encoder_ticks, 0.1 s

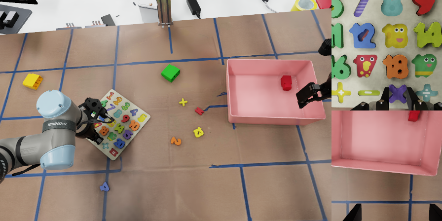R joints 67 -101 114 -104 -90 -23, 427 -410 251, 0 0 -100, 0 -100 0, 87. L joints -83 -103 -131 -35 90 45, 438 290 20, 0 0 -100, -63 -78 0, 26. Camera 186 -21 808, 41 4 -91, -4 -100 -6
2813,904,3342,867,1022,1788,87,1098,878,555,1645,3071,2564,26

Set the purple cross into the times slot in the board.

2813,904,3342,867,1022,1788,88,1099,889,558,1631,3071,2564,39
